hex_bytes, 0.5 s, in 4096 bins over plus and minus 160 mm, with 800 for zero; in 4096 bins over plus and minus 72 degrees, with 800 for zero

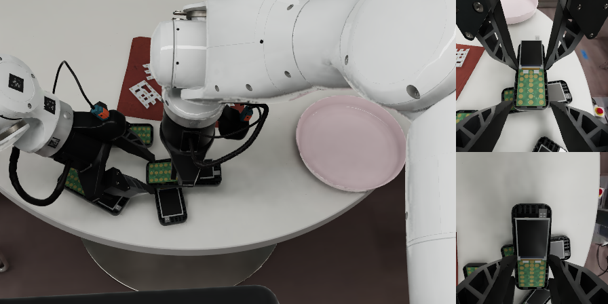R -9 789 461, -6 100 0, 5 0 -100, 33. L -51 805 458, 70 71 5, 7 1 -100, 43. Camera 853, 7 85 53, 100 -8 0

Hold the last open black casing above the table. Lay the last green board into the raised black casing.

7CB7F181F8007F77FBA427F97FF7F9800800800952
